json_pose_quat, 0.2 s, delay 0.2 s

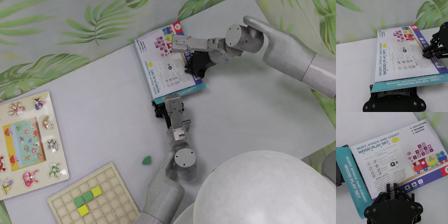R 472 -155 51, 25 45 -86, 89 -45 2, 8. L 429 -51 24, 90 -18 -40, -20 -98 0, 27. Camera 120 92 1124, 23 -11 -97, -44 -90 0
{"right": {"position": [0.472, -0.155, 0.051], "rotation": [0.131, -0.819, -0.507, -0.234], "gripper": 0.008}, "left": {"position": [0.429, -0.051, 0.024], "rotation": [0.055, 0.833, -0.084, 0.544], "gripper": 0.027}}

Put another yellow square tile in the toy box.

{"right": {"position": [0.465, -0.154, 0.043], "rotation": [0.135, -0.820, -0.509, -0.224], "gripper": 0.010}, "left": {"position": [0.370, -0.037, 0.034], "rotation": [0.067, 0.840, -0.112, 0.526]}}
